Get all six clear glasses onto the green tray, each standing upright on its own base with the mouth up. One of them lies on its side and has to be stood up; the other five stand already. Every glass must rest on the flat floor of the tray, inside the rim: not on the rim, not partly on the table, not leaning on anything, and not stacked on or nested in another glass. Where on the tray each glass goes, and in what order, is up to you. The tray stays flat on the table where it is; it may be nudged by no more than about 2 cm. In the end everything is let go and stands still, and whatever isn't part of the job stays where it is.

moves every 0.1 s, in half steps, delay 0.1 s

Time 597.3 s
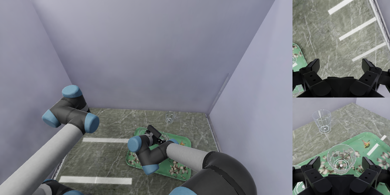C545 R525711364554567551569500428085 L413680361500600500414500551085

R552534694
R593554748
R618562736502500500500
R603552667
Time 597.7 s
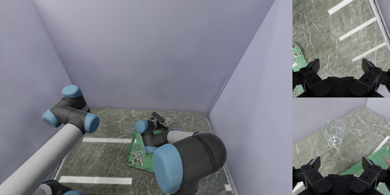C545 R535717397553568551569500428085 L413680361500600500414500551085

R556528577
R517512517
R502506498
R502506500
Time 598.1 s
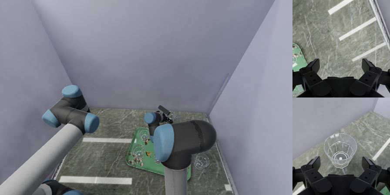C545 R545722412553567552569501428085 L413680361500600500414500551085

R502506500
R502506498
R500504498
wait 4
R504508508
R511516515
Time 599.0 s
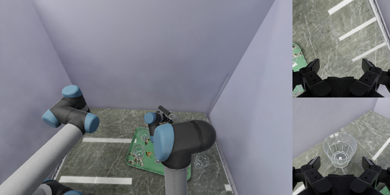C545 R545722412553567552569501428085 L413680361500600500414500551085

R513522521
R511518517
R513516515
R515518515
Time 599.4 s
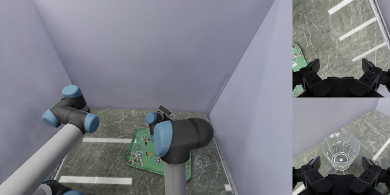C545 R547726415553567551569500428085 L413680361500600500414500551085

R519520519
R517522519
R519520519
R517520519
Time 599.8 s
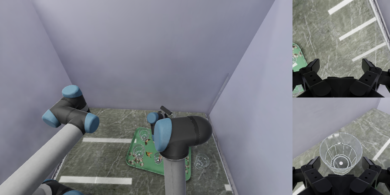C545 R550730418553567551569500428085 L413680361500600500414500551085

R519518519
R511512513
R508508508
R504504506
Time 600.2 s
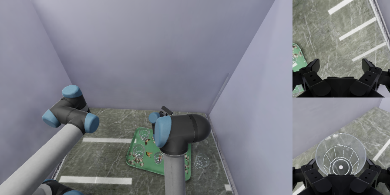C545 R553733420553567551569500428085 L413680361500600500414500551085

R504504506
R502502504
R502498502500500498475
R502496502500500498475
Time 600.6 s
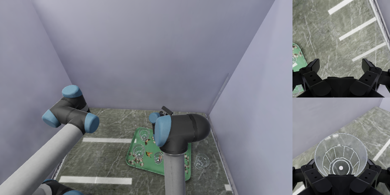C545 R553734421553567551569500428084 L413680361500600500414500551085

R500496502500500498477
R500498502500500500484
R500486502500500500484
R500474500500500500484
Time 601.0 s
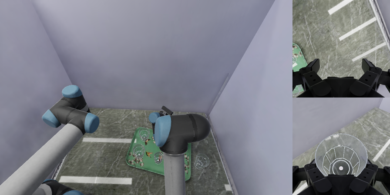C545 R553733421554567551569500428076 L413680361500600500414500551085

R500464500
R500460500
R500460502
R500460502
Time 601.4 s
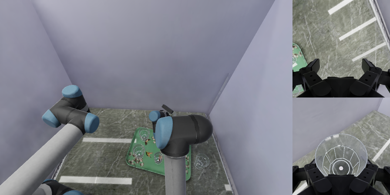C545 R554728421554567551569500428076 L413680361500600500414500551085

R500464502
R500474500
R500484502
R500490502
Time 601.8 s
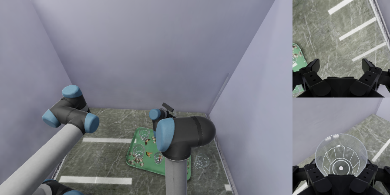C545 R554724421554567551569499428076 L413680361500600500414500551085

R500492502
R500492500
R500492500
R500494500
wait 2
